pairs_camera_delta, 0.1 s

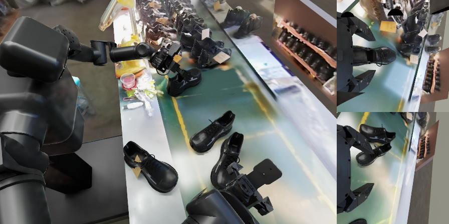R 296 248 597, 58 15 80, 51 71 -49, 107. L 90 -259 1107, 49 9 87, 65 62 -44, 107. Camera 864, 0 -57 -82

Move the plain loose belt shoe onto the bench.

R: position x=+0 y=+0 z=+0 rotation rx=+0.1 ry=+0.0 rz=-0.1 grip=+1 | L: position x=+7 y=+16 z=+30 rotation rx=-0.1 ry=-0.4 rz=+0.1 grip=+1
